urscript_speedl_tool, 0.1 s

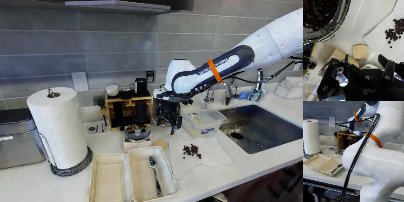R 81 464 585, -12 99 -10, 70 1 -72, 88. Camera 550, 1 46 89, 100 -3 0

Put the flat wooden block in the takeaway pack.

speedl(in_tool([0.000, 0.000, 0.000, 0.00, 0.00, 0.00]), a=5)
rq_move(1)
